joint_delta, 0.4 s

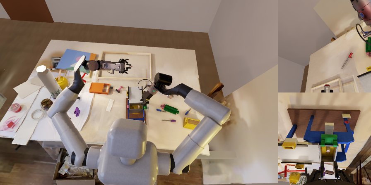R joints 137 32 -123 -96 -109 -34 -62, 385 -47 218, -2 39 -92, -99 -11 -3, 21. L joints -89 43 57 -84 -25 18 -59, 552 54 360, 45 -77 -45, -72 -2 -69, 12. Camera -195 -36 1152, 57 1 -82, 6 -100 3

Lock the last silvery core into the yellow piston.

R474549596533464599650501 L501500499501500500500488
